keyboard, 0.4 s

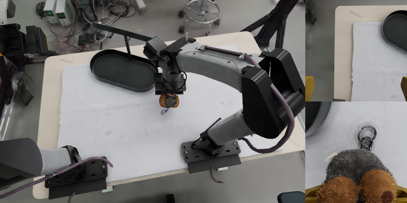R 58 624 355, 0 99 13, 100 0 2, 38. L -338 386 346, -9 88 47, 98 1 17, 94. Camera 696, 0 89 45, 100 0 0

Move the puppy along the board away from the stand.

R> d55 w1 q16 x6
